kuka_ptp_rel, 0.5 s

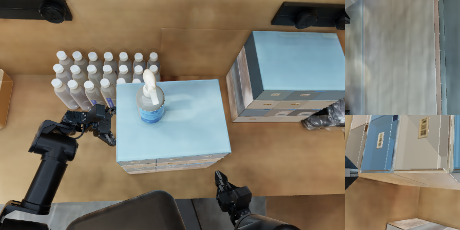R joints 85 -17 -7 -137 -16 -10 -9, 143 -298 116, 87 -3 -49, -3 -100 1, 0. L joints -27 18 -37 -80 -1 10 -76, 423 -25 113, -20 -84 -51, -97 23 0, 107. Camera 136 -53 944, 32 -18 -93, -31 -95 7

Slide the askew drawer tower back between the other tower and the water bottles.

R: PTP_REL {A1 0.48, A2 -0.61, A3 1.94, A4 0.07, A5 -3.21, A6 -1.78, A7 -8.49}
L: PTP_REL {A1 -3.29, A2 -3.07, A3 -5.81, A4 1.89, A5 1.06, A6 2.00, A7 3.35}
